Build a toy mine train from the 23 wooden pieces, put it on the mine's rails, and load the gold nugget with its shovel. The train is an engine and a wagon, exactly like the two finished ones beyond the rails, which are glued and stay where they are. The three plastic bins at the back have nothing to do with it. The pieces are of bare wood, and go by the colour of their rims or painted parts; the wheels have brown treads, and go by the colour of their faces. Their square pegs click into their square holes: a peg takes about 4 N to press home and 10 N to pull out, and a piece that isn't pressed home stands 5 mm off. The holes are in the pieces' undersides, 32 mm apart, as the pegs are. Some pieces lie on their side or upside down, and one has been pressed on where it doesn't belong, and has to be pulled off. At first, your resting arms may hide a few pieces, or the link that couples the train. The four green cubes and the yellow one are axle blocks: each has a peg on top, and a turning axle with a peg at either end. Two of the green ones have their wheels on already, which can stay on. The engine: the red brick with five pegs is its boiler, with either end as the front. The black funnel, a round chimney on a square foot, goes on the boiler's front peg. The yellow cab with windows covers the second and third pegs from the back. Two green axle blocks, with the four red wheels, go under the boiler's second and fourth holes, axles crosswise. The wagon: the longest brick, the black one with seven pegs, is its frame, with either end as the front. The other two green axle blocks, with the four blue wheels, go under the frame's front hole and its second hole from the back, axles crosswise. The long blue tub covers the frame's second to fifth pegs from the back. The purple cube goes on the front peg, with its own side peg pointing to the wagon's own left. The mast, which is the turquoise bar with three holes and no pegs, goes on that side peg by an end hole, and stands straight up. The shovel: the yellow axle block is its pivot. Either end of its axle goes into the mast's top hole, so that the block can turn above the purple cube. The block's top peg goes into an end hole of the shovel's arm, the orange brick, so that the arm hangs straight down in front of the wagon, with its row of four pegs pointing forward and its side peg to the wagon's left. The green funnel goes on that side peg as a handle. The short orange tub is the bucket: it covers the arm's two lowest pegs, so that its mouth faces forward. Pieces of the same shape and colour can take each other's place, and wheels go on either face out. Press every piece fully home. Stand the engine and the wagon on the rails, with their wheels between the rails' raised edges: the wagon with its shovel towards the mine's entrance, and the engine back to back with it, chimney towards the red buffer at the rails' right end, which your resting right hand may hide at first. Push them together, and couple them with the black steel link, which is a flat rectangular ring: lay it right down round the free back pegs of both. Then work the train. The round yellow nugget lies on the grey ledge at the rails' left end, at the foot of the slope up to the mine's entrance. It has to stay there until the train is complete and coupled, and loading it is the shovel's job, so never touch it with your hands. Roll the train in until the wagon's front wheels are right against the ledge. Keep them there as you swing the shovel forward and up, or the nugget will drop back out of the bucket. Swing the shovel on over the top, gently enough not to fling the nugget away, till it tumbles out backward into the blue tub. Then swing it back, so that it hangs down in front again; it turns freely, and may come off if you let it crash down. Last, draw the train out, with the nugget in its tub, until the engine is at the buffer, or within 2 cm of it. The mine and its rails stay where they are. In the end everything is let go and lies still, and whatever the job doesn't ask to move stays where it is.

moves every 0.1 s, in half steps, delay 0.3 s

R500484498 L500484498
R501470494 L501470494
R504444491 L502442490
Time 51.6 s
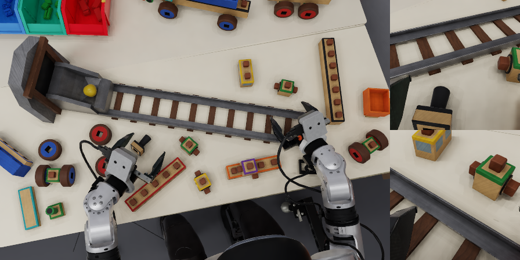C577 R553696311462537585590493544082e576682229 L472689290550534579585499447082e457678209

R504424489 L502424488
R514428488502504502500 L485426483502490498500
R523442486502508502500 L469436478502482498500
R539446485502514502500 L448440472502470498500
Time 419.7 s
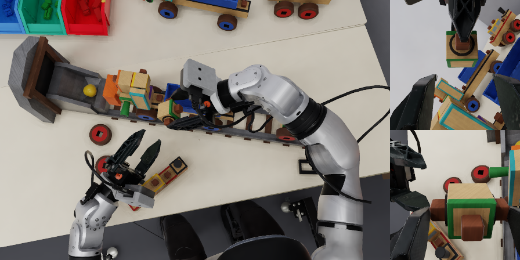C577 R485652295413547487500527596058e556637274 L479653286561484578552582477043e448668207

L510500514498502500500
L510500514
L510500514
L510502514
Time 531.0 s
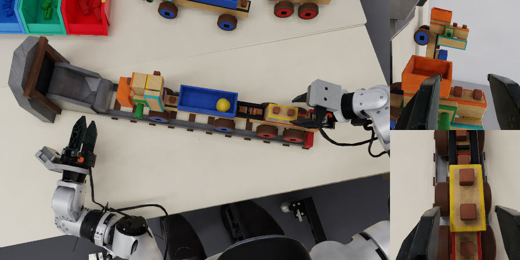C577 R549673302429570513516498599043e591634253 L440677300517500599481402503035e466678237

done
